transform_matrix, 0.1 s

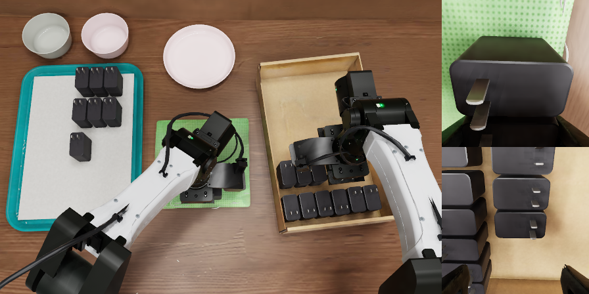R 339 -230 133, -1 -1 -100, 99 13 -1, 67. L 302 48 55, -1 2 -100, -100 -3 1, 56. Camera 149 2 877, 28 0 -96, 1 -100 1
right matrix: -0.130 0.992 -0.010 0.339 0.992 0.129 -0.011 -0.230 -0.009 -0.012 -1.000 0.133; gripper: 0.067
left matrix: 0.032 -0.999 -0.014 0.302 -0.999 -0.033 0.023 0.048 -0.024 0.013 -1.000 0.055; gripper: 0.056

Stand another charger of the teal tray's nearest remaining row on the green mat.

right matrix: -0.130 0.992 -0.010 0.339 0.992 0.129 -0.010 -0.230 -0.009 -0.011 -1.000 0.133
left matrix: 0.033 -0.999 -0.013 0.302 -0.999 -0.033 0.023 0.048 -0.024 0.013 -1.000 0.055; gripper: 0.044
